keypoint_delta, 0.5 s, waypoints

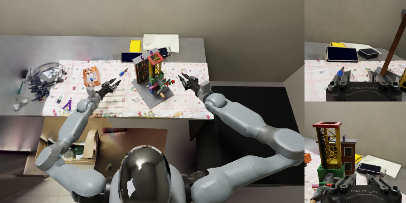R 168 965 628, -48 36 80, 85 -2 52, 24. L -242 1121 690, 55 26 80, 83 -25 -49, 43. Camera 1221, 0 90 43, 100 0 0

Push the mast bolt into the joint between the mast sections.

R500500500496500497504500502 L479560573499540485502509497
